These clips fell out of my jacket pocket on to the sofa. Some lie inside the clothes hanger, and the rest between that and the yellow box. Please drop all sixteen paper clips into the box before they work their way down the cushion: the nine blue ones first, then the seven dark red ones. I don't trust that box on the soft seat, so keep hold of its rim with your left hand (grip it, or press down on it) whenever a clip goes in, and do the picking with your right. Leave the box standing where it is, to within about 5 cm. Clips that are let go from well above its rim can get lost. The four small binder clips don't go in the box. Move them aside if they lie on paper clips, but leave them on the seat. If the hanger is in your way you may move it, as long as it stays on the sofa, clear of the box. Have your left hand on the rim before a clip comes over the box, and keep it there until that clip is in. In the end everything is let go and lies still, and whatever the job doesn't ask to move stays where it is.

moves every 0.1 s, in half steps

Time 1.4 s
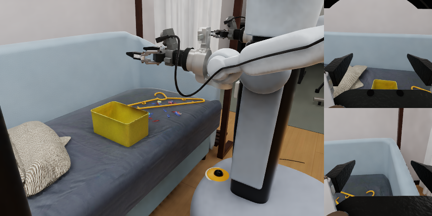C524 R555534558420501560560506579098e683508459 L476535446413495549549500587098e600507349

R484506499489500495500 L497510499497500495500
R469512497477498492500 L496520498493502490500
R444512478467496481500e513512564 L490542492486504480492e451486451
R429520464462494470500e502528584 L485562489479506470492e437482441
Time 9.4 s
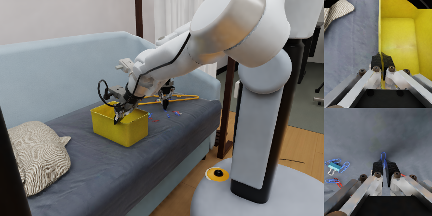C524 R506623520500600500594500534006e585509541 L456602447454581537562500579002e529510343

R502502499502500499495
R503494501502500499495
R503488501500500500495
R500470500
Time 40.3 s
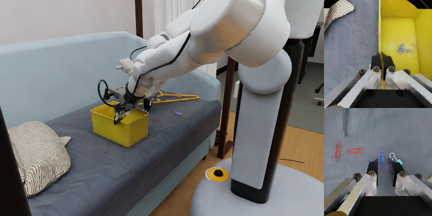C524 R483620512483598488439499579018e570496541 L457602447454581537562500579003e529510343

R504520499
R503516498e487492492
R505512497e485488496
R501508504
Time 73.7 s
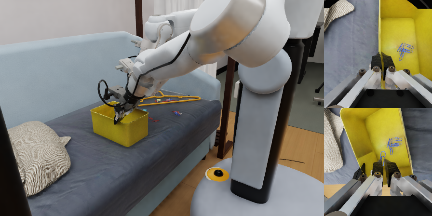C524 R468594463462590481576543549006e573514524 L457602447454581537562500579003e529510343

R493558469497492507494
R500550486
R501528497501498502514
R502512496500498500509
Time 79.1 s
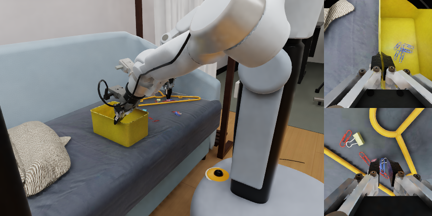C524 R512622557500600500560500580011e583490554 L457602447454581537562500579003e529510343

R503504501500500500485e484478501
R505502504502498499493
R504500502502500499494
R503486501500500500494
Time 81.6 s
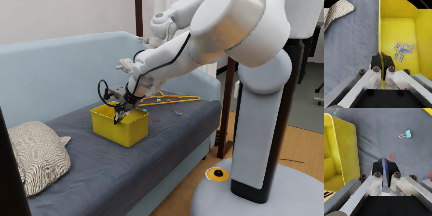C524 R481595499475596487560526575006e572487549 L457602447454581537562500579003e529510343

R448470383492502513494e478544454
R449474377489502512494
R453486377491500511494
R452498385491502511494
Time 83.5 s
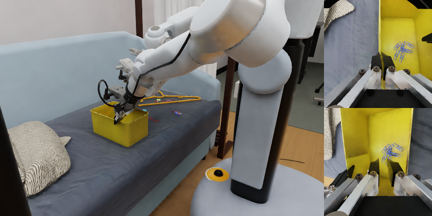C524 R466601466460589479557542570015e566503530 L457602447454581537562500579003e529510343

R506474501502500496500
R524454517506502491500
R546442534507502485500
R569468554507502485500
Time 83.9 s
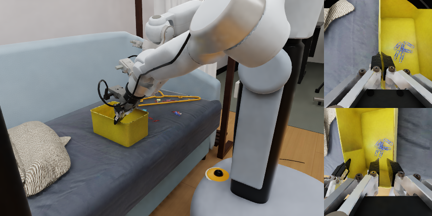C524 R473594471468593483562534571015e568500535 L457602447454581537562500579003e529510343

R586500567507502485500e558510548
R602534573509504482500e565524538
R602544566508504480500
R598548564508504480500
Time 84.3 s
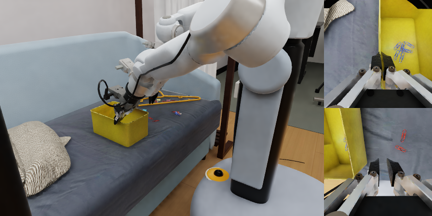C524 R492600485480597490567521571015e578502543 L457602447454581537562500579003e529510343

R597552566508504480500
R602556566508502480500e555520520
R603556567510502479500e557522516
R592548558507504483500
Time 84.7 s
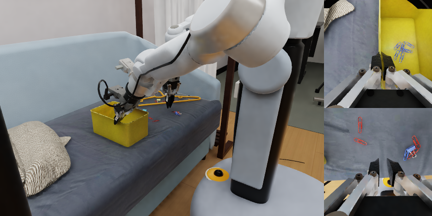C524 R512610499493600497571507570015e588504547 L457602447454581537562500579003e529510343

R580540552507504485500
R558530538505502489500
R538520523502500492500
R517508510
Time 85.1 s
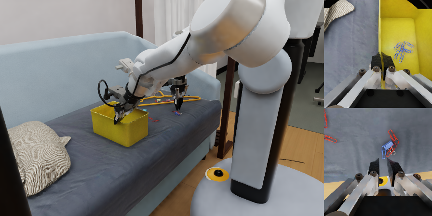C524 R521615506499600499572501570015e592505549 L457602447454581537562500579003e529510343

R508504504
R504502499
R504500499
hold
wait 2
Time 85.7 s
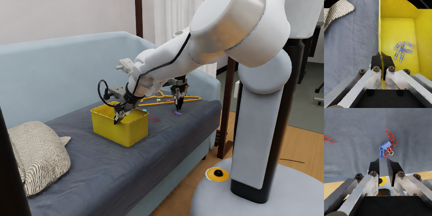C524 R522616506500600499572500570015e592505549 L457602447454581537562500579003e529510343

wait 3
R495506503500496500500
R489512508500494500500
R484514511503494501500
R484512511
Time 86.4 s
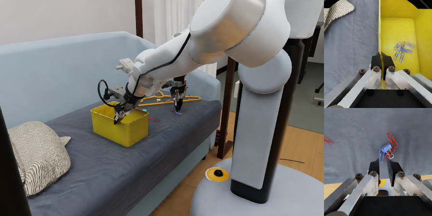C524 R521618507501600500569500572015e591505548 L457602447454581537562500579003e529510343

R489514505
R493518505
R497516502
R498514501
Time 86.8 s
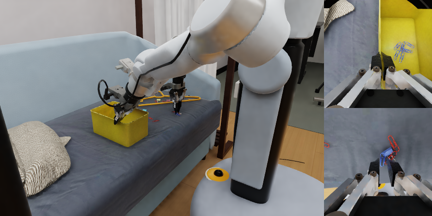C524 R520621507501600500569500572015e590506547 L457602447454581537562500579003e529510343

R497510499
R497508499
R497504499500498500485
R498502501500498500485
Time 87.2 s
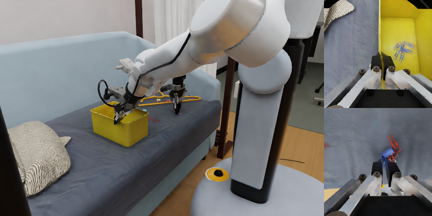C524 R520622507501600500569499573007e590506546 L457602447454581537562500579003e529510343

R496500501501500502493
R496500501499500503494
R496486501499500503494
R499472503500500500494
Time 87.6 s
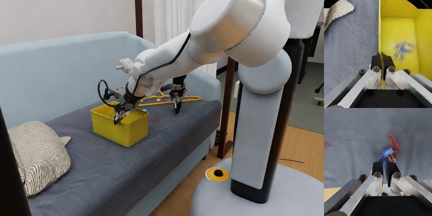C524 R520621507501600500568500573006e590506547 L457602447454581537562500579003e529510343

R496462501
R491458501
R494472502
R494488502
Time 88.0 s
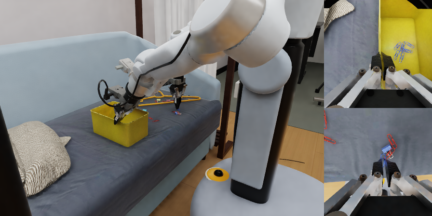C524 R520615507501600500568500573006e591504549 L457602447454581537562500579003e529510343

R497496502
R496498501
R496498501
R496498501
R496498501
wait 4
R490492492499498503494
R480486485499496506494
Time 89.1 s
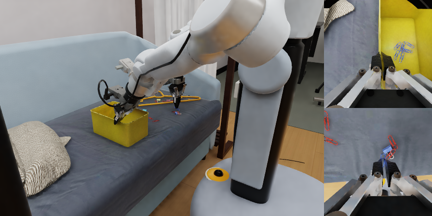C524 R519614507499600500568501573006e590504549 L457602447454581537562500579003e529510343

R451470461499492513494
R430456444498488518494
R410444426496484522494
R403438424497482524494
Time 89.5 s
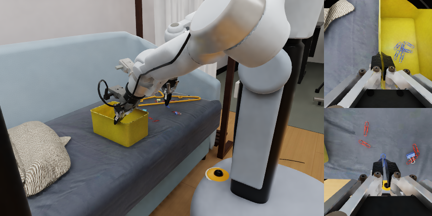C524 R504606496487599498561509578006e585503546 L457602447454581537562500579003e529510343

R401436420497482524494e463508467
R401436420495482525494e465512464
R405446415495482525494
R405454415495480525494
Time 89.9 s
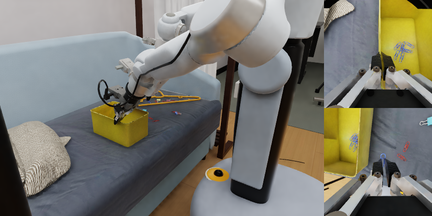C524 R484594480470595493548521585006e577504539 L457602447454581537562500579003e529510343

R405472415497480524494
R405492420499484523494e457518438
R433532439500486517494e477528443
R456560455496486515494
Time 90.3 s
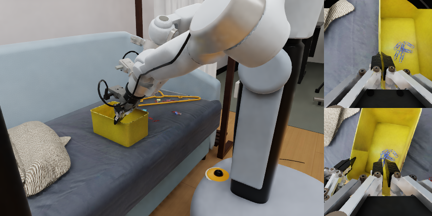C524 R465593466455588487533530589006e569506530 L457602447454581537562500579003e529510343

R481564484500490510494
R498554497501494504494
R501528497501498502514
R504514499502500499512
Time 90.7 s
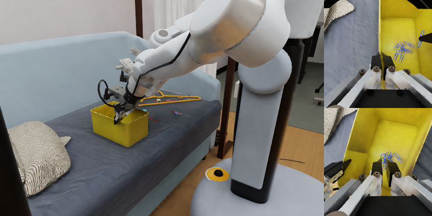C524 R463601465452587485529531590008e569509527 L457602447454581537562500579003e529510343

R503504498500498500509
R504504499
R506506501
R504504499
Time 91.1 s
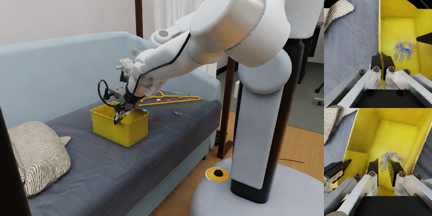C524 R463601465452587485529531590017e569509527 L457602447454581537562500579003e529510343

R503504498
R503502498
hold
hold
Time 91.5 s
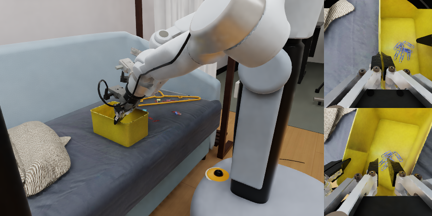C524 R464601465452587485529531591017e570509527 L457602447454581537562500579003e529510343

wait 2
R504488502502498499500
R507474503502498496500
R515452526504494492500
R523434550506490488500
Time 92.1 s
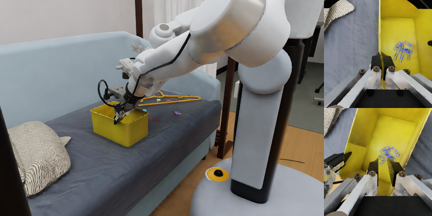C524 R468597467458590485526528592017e570506531 L457602447454581537562500579003e529510343

R527458591508490490500
R533488614508490490500
R547518628509490484500
R550526624510490483500
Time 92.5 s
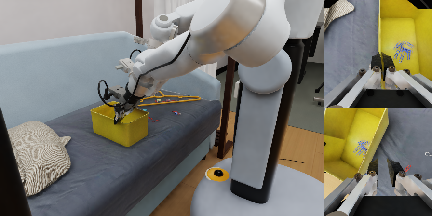C524 R477595488469594487520520596017e575499543 L457602447454581537562500579003e529510343

R550530621511490485500
R550534621510490486500e514452544
R550536621510490486500e509448540
R550534628511490485500
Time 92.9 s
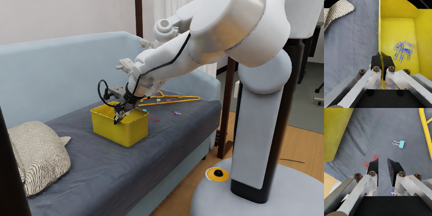C524 R488603510480597489513513598017e577490551 L457602447454581537562500579003e529510343

R551534626511490485500
R551534626513490484500e468418517
R551534630513488484500e461420507
R546530633514488485500
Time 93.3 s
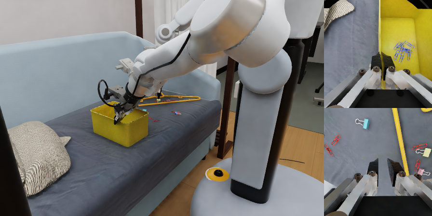C524 R500611532492599493505507600017e573478554 L457602447454581537562500579003e529510343

R541528622514490488500
R539526605512490489500
R527518571509494492500e474480487
R514510549505496494500e475482485
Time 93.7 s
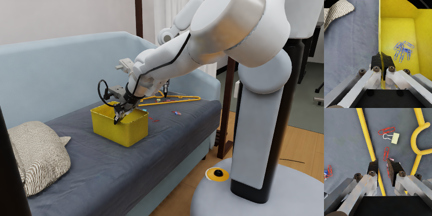C524 R508616549500600499500501600017e569473552 L457602447454581537562500579003e529510343

R499500523
R495496513
R493496505
R494498502
R494498502
R494498502
R494498502
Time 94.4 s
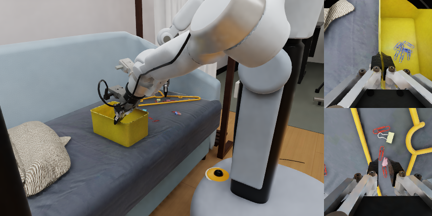C524 R508616551501600500499500600017e568472551 L457602447454581537562500579003e529510343

R496498501
hold
hold
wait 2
R496508498500510500500
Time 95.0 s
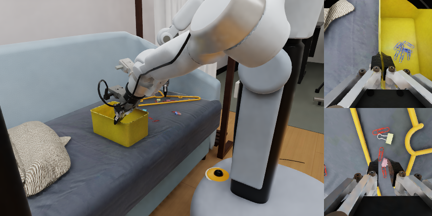C524 R507616551500600500500500600017e567472551 L457602447454581537562500579003e529510343

R493516497500518500500
R495522493500518500500
R498524494500514500500e485514481
R499524496498508501500e481508479
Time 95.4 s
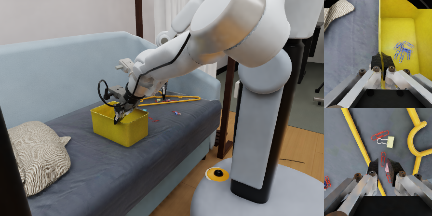C524 R506619550500600500511500599017e566475549 L457602447454581537562500579003e529510343

R502522503
R503516505
R503516498
R503512498
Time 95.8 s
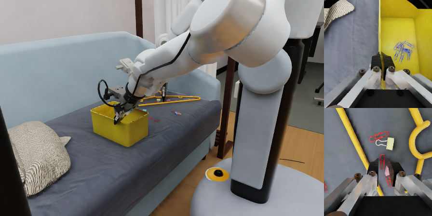C524 R505622551499600500512500599017e564477547 L457602447454581537562500579003e529510343

R502510499
R503506501501500497483e486496487
R504506499501500497483e485494489
R506504498500498500491
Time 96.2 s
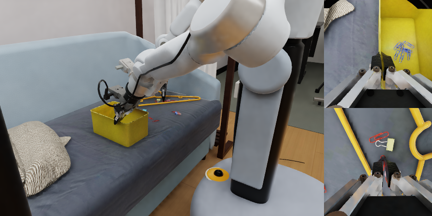C524 R505623551500600500512500599006e563477545 L457602447454581537562500579003e529510343

R503502498500498500495
R506496498499500498495
R506488498499500498495
R503470501
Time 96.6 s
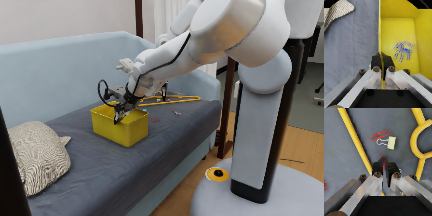C524 R506621551500600500511500599006e563475546 L457602447454581537562500579003e529510343

R499454503
R498460501e497456509
R496472498e492466503
R501486502
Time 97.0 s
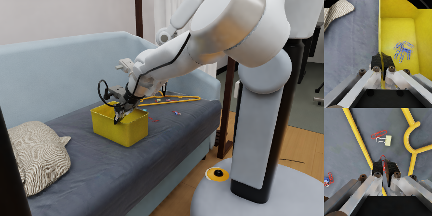C524 R506615551500600500512500599006e562469548 L457602447454581537562500579003e529510343

R500494500
R500500500
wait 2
R495494486499500503494
R489490474499498506494
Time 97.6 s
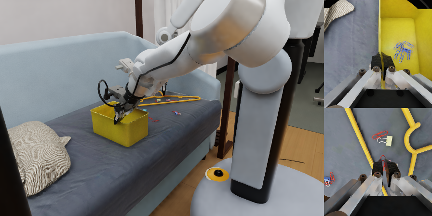C524 R506615550500600500512500599006e562468548 L457602447454581537562500579003e529510343

R473476441497494509494
R458466415496494512494
R447456388493492515494
R443452379493490517494
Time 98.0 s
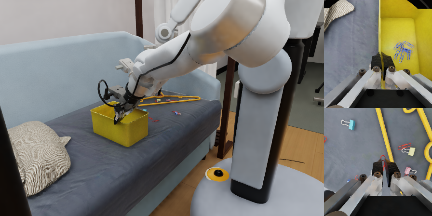C524 R497608533490599497507503600006e561463548 L457602447454581537562500579003e529510343

R442452377493488517494e497490499
R445452375493488517494e500502500
R444452373491490518494
R447454374493490517494
